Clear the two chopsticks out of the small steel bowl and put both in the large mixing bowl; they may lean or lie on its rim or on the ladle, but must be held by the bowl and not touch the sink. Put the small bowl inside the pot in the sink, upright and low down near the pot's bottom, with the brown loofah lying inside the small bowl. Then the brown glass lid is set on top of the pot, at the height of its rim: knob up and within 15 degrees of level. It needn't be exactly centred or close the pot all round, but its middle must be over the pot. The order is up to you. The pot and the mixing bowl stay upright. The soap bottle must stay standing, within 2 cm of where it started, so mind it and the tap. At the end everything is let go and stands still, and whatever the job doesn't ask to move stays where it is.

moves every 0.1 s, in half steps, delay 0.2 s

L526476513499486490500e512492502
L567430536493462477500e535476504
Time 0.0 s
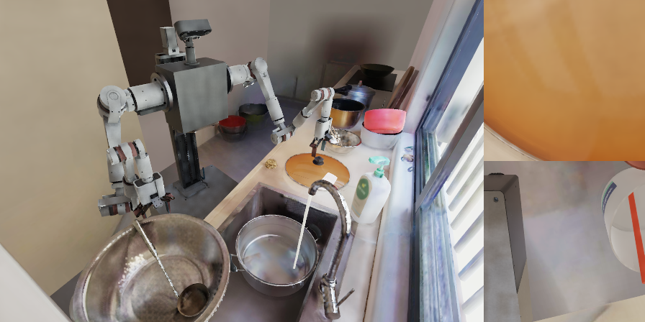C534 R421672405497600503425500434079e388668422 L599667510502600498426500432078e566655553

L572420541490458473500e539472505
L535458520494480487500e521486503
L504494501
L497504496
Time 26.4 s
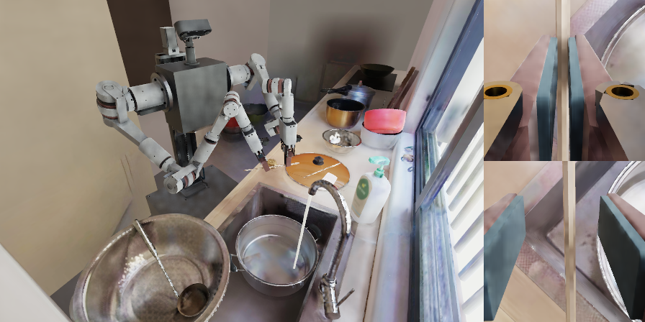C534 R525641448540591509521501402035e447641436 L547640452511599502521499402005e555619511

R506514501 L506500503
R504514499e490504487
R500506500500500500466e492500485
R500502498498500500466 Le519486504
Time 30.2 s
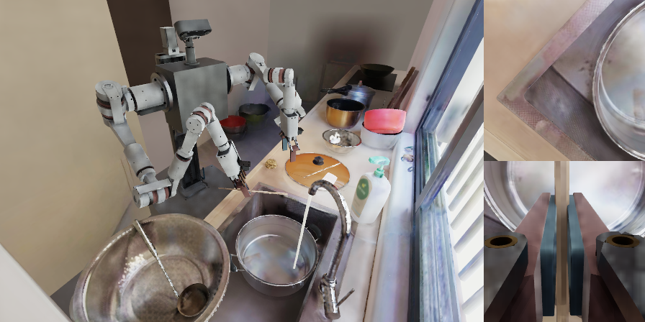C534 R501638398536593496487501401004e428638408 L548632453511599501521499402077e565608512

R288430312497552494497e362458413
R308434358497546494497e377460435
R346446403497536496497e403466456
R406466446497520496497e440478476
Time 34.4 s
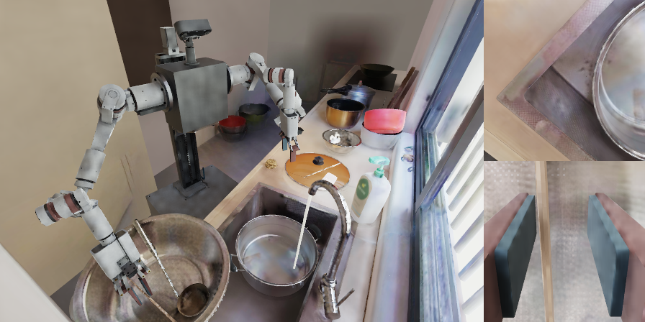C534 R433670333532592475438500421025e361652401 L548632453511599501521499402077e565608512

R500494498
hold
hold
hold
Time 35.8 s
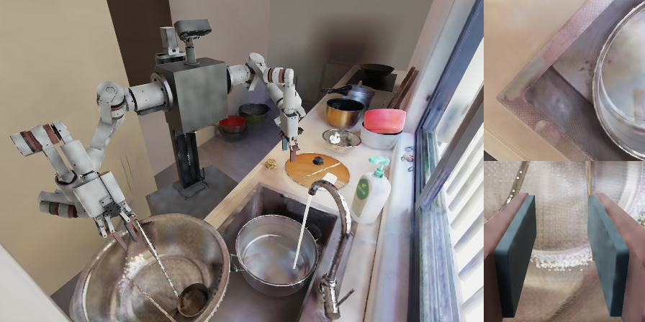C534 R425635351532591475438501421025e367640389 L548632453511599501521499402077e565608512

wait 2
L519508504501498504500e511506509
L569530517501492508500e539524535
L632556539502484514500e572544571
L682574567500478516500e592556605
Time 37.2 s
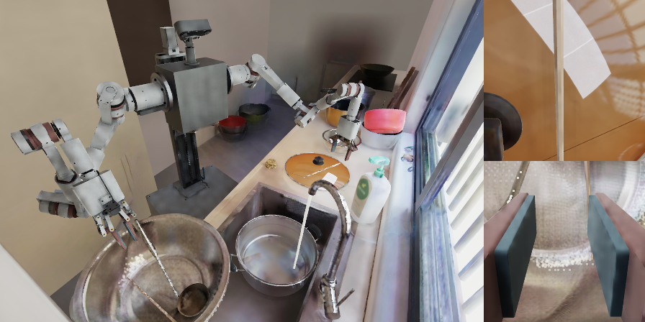C534 R425634351532591475438500422025e367639389 L616656488498600499547500412077e595624556

hold
hold
L500508500504500503460
L498518498509500505460
L496524499511500505460
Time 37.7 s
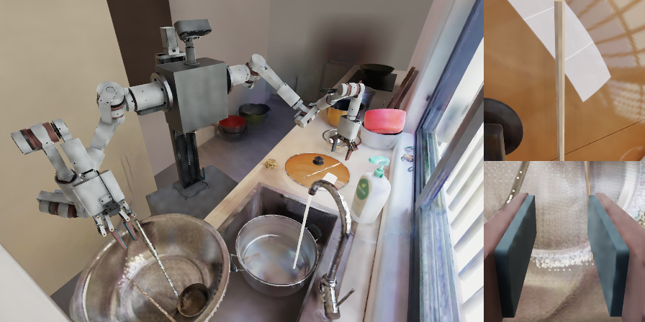C534 R425634351532591475438500422025e367639389 L617656488498600499547501412073e595624556

L496522499511500507475
L498520498507500505491
L498518498504500503500
L498518500
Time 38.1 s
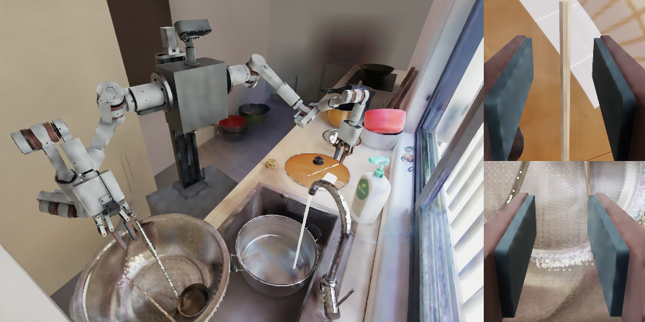C534 R425634351532591475438500422025e367639389 L616660488494600506547509412027e594623553

L498516500
L498516500
L498516502
L498516502
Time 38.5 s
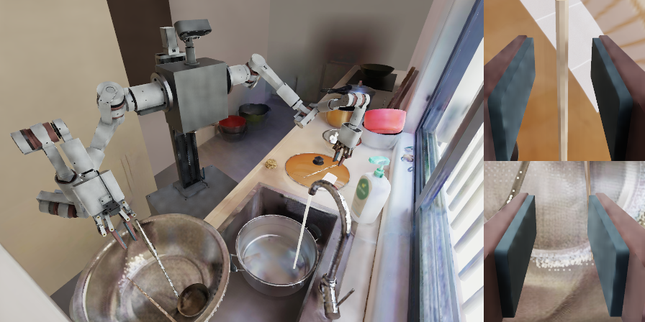C534 R425634351532591475438500422025e367639389 L616664488492599508546511412027e594624553

L498514502
L500508502500500500474
L500504500500500500474
L500500500500500500484
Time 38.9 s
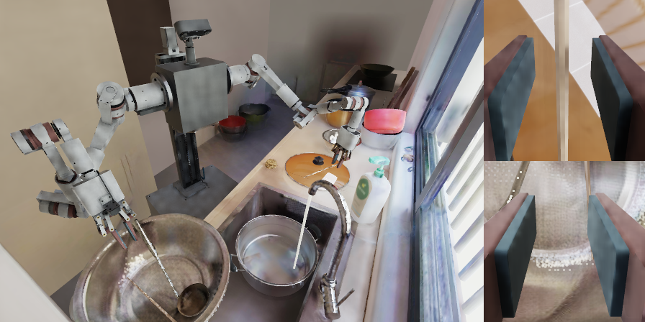C534 R425634351532591475438500422025e367639389 L615667488492599508546511412022e593625554

hold
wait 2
L500490500
L500480500
L502476498
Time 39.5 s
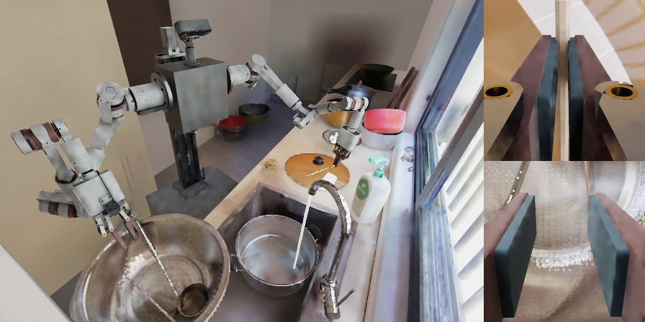C534 R425634351532591475438500422025e367639389 L615667488492599508546511412005e593625554

L502476498
L500476500
L500476500
L500476498
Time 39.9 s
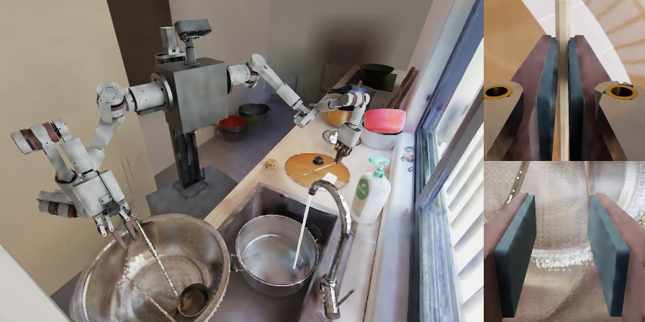C534 R425634351532591475438500422025e367639389 L616662488492599508546511412005e594623553

L500474498
L500484500
L502496500
hold
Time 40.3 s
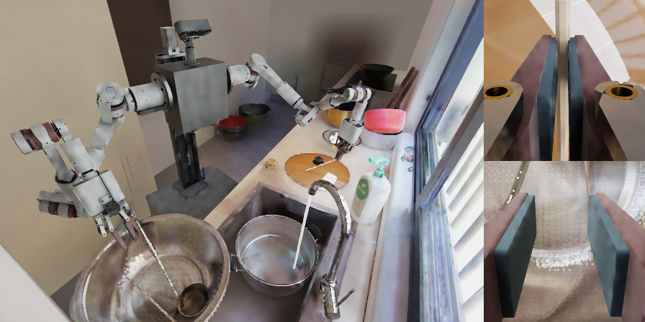C534 R425634351532591475438500422025e367639389 L616657488492599508546511412005e595621552

hold
L482498484502502498496e492500485
L433490448503508496496e471502449
L371478408503518494496e442502409
L321462382501524490496e414498380
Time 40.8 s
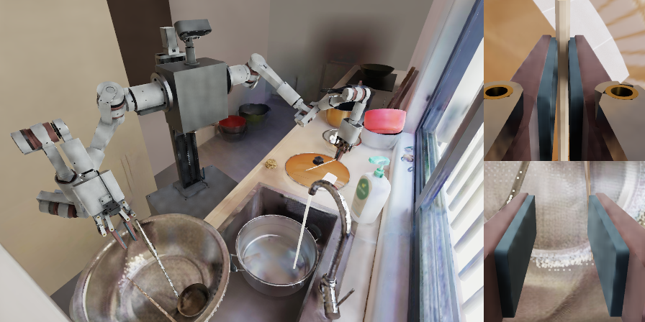C534 R425634351532591475438500422025e367639389 L612657486493599509546511412005e592620548

L290444378498526484496e392490369
L282430391494528483496e381480374
L297426414490526483496e383472394
L337434441490520485496e401472420
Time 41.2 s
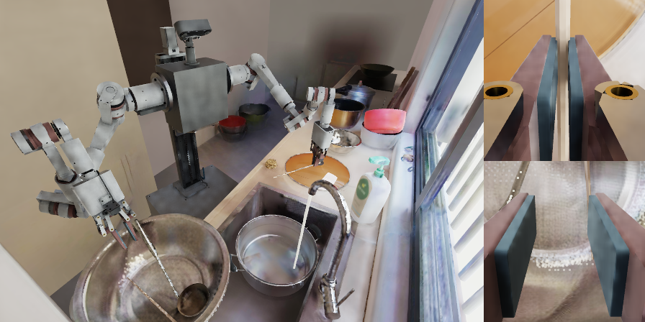C534 R425634351532591475438500422025e367639389 L575648463504599510532508406005e575619526

L397456469493512491496e435480452
L458482487497504496496e473492481
L492496497
hold
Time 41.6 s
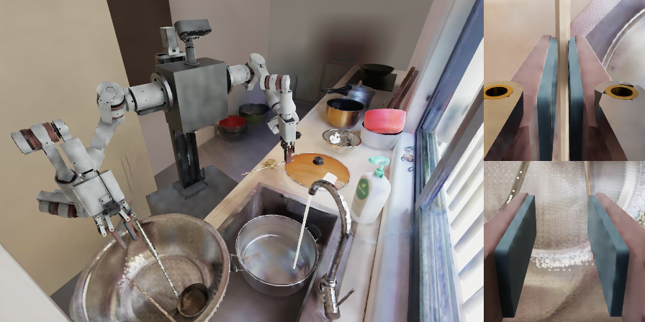C534 R425634351532591475438500422025e368639389 L547637452514599503521500402005e558615511

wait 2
R523506509502494500500e516504502
R584516537504482497500e555514507
R657522578503468494500e605524516
R712520624503454492500e645528531
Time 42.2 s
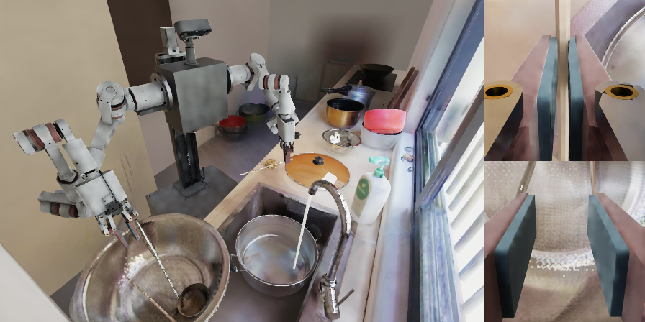C534 R429635353533591477441501420025e372640390 L546637452514599503521500402005e557615510

R738512670503444490500e670522548
R739496707500440488500e676514566
R713482726498442486500e668504579
R672472720496446488500e646494580
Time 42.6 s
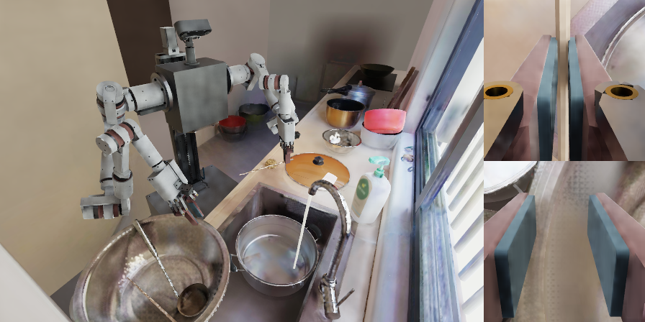C534 R473638381544589492471506404025e400644397 L546637452514599503521500402005e557615510

R621472684497458490500e610488568
R568478618497474492500e565492546
R524492547500490498500e525496519
R505498509
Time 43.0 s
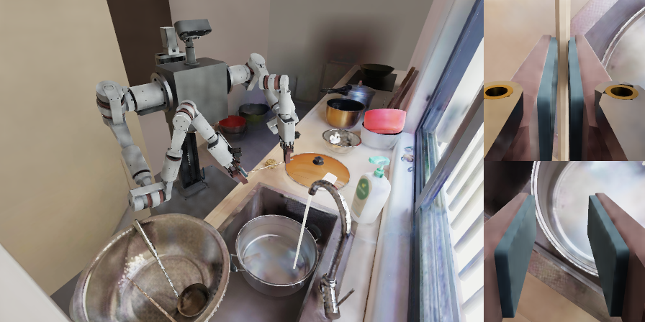C534 R504634422552585507506504400025e426644411 L546637452514599503521500402005e557615510

hold
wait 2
R534504544498492498500e519502520
R594510629495478493500e554504561
R599512654495474491500e560504573
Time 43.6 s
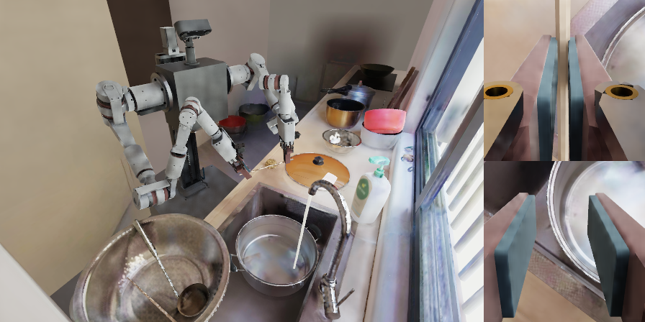C534 R507633427552585508509504400025e430643414 L546637452514599503521500402005e557615510

R546506587497486496500e531502540
R509502519
hold
hold
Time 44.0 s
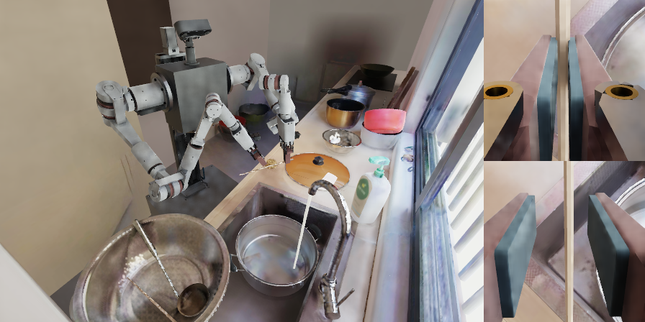C534 R521634448555583512521500402025e438644424 L546637452514599503521500402005e557615510

hold
R504508499
R506516501
R506520501
R508520499 Le523486507
R508520499 Le527484509
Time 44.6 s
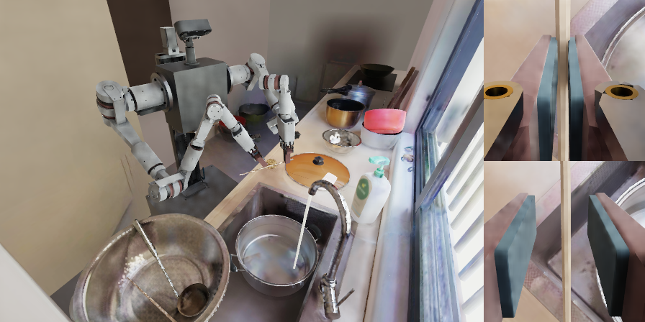C534 R522636447555583512521501402025e437645424 L546637452514599503521500402005e558614510

R506520501e496514517 L506500501
R506520501e496516519
R508520503
R508520501
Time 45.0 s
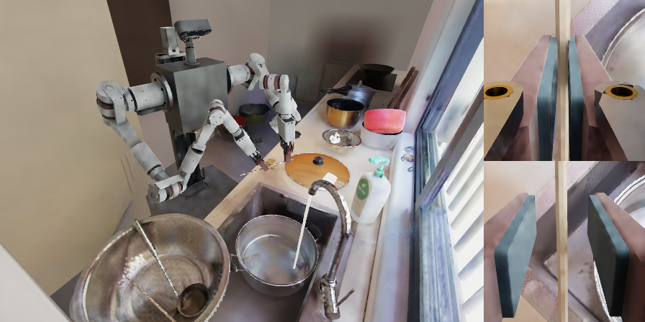C534 R524640447555583512521500402025e436647426 L547636452515599503522500402005e560612511

R506518501 Le523484507
R504512499 Le523484507
R500506500498500500476 L504498501
R500502500500500500476
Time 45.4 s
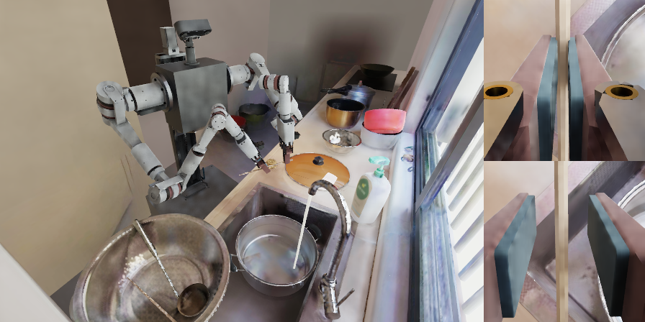C534 R526643447555583512521501402025e435649427 L546637452514599503521500402005e562611511

R500500500500500500486
hold
hold
hold
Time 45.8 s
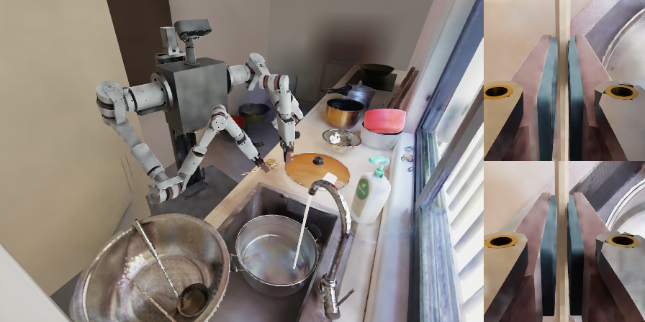C534 R526644448555583512521500402004e434650427 L547637452514599503522500402005e562611512

L500500500500500500516
L500500500500500500516
L500500500500500500514
hold
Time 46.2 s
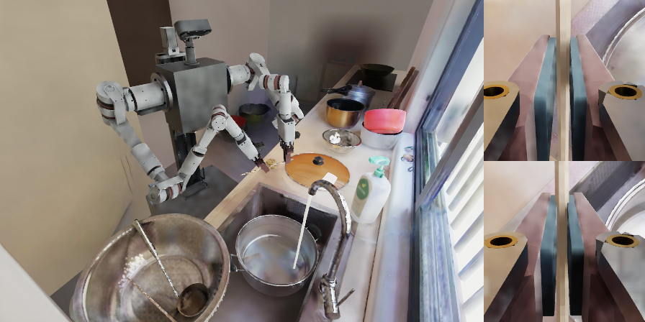C534 R526644447555583512521500402004e434650427 L546637452514599503522500402011e563610512

hold
hold
hold
L500494500500500500540
L502488500500500500540
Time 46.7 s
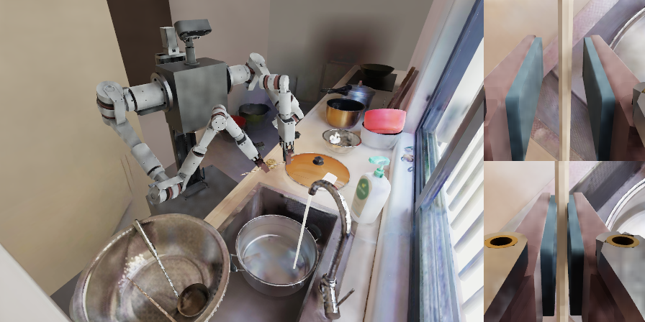C534 R526644447555583512521500402004e434650427 L546637452514599503521500402019e563610512

L502486500500500500540
R496496499 L502484500500500500530
R492490499 L500482500498500500518
R490486497 L502480500498500500509e510480501
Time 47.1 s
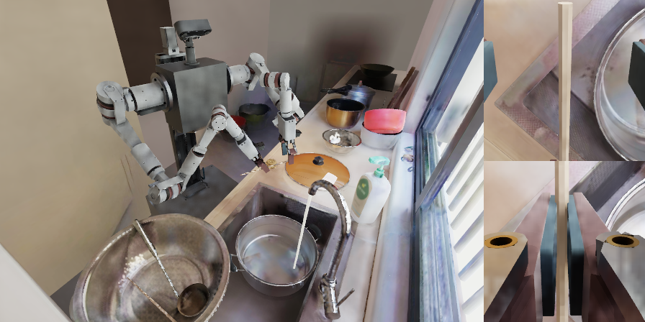C534 R526644447555583512521500402004e434650427 L547634452514599503522500402065e563609511

R492486497 L502480500e510476499
R492486497 L504478501
R490488497 L502480502
R494492499 L502488500
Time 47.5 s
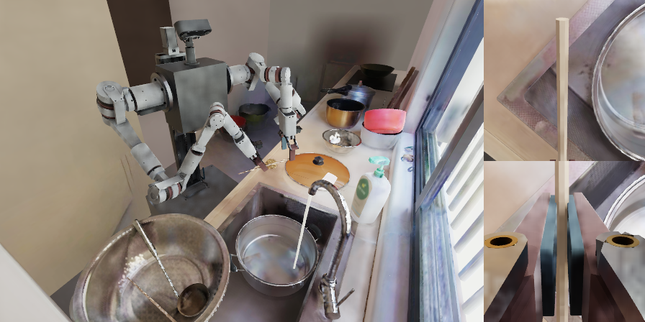C534 R523642447554583512521500402004e435649427 L547630452514599502521499402077e564605511

Re505502509 L500496500
Re503502510
hold
hold
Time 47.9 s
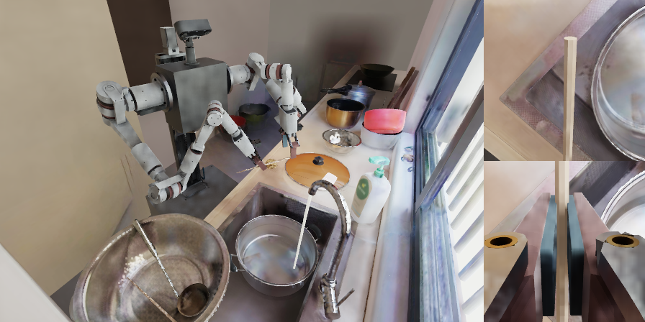C534 R522640446555583511521500402004e435648427 L548628453514599502522499402077e564604511

hold
R483504466499506506497e492496485
R438508381498524516497e472486443
R383502300497542525497e445472402
R345488270498552529497e426462385
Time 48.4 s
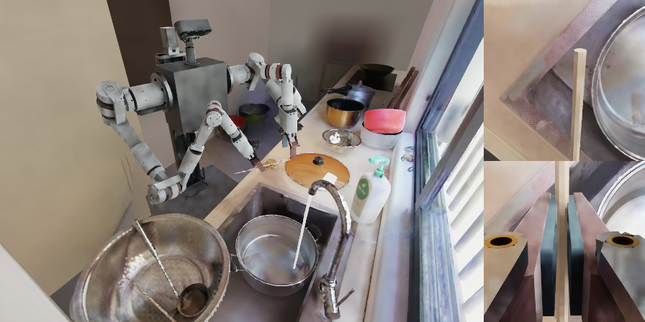C534 R519641441552585509517500401004e433647424 L548628453514599502522499402077e564604511

R343476301501550524497e428458396
R387476374502534514497e447470432
R453488450501514506497e476486473
R492496489
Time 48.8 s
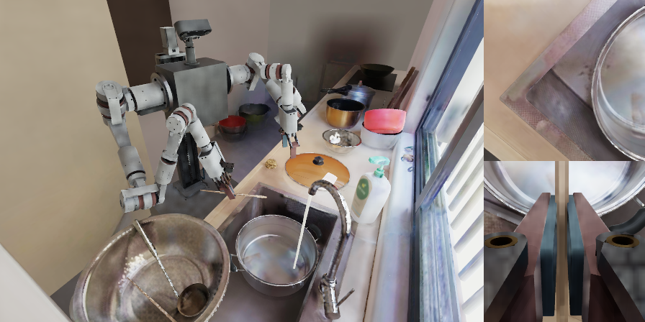C534 R489639400536593494484500401004e422641405 L548628453514599503522499402077e564604511

hold
hold
hold
R479500464500510502497e484496486
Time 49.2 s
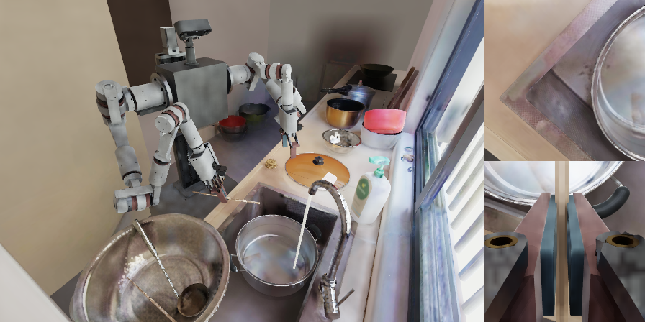C534 R486638396534594493480500402004e418639401 L548628453514599503522499402077e564604511

R426496379501538508497e443480453
R356484297504566512497e399462422
R305472271506580511497e374450414
R299466304507576509497e376450430
R355474378505550505497e414462457
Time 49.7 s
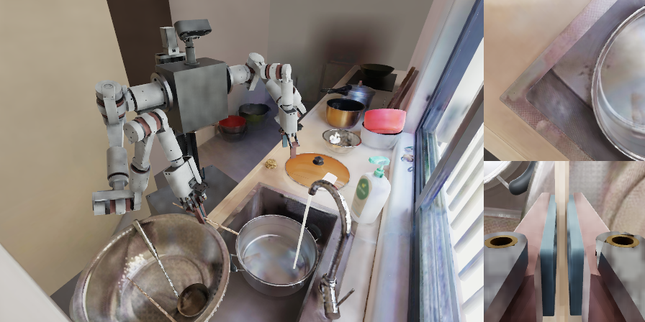C534 R466636367524596486449500414004e406635392 L548628453514599503522499402077e564604511

R437486454502520502497e464484485
R487496492
hold
hold
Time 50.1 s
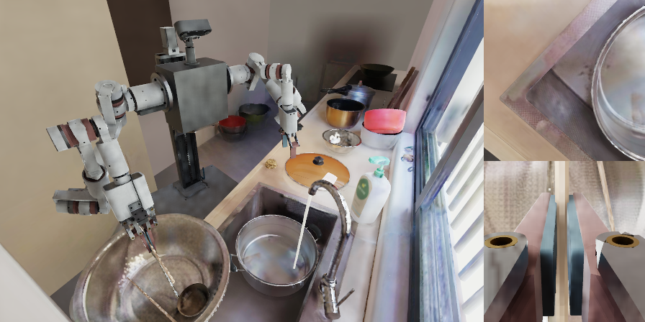C534 R442632346516597482426500433004e390628383 L548628453514599503522499402077e564604511

hold
R497520490e486512504
R488568471e455538514
R470620454e421560527
R453648452e402568537
R448640460e404556539
